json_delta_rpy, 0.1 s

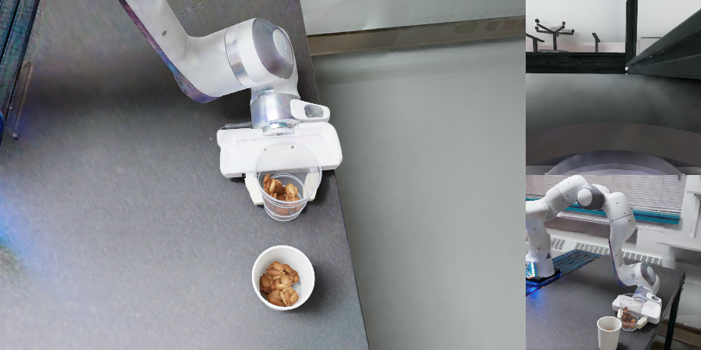R 593 -145 24, 0 -97 -24, 100 0 -1, 68. Camera 540 -390 580, 4 45 -89, 100 -8 0

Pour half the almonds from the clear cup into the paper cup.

{"arm": {"grip": 0.81}}
